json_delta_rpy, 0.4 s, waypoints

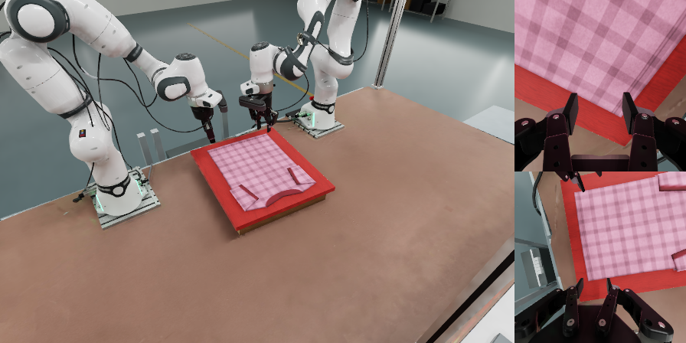R -9 -118 171, 1 17 -99, 96 -29 -4, 53. L 44 116 158, 7 1 -100, -93 -36 -7, 49. Camera 962 -546 878, -63 43 -65, 56 83 0

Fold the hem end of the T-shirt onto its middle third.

{"right": {"position": {"x": -21.5, "y": 16.5, "z": -10.8}, "rotation": {"roll": -1.2, "pitch": 1.8, "yaw": 7.1}}, "left": {"position": {"x": -39.4, "y": 15.4, "z": 3.2}, "rotation": {"roll": -3.8, "pitch": 2.2, "yaw": -7.9}, "grip": 0.56}}
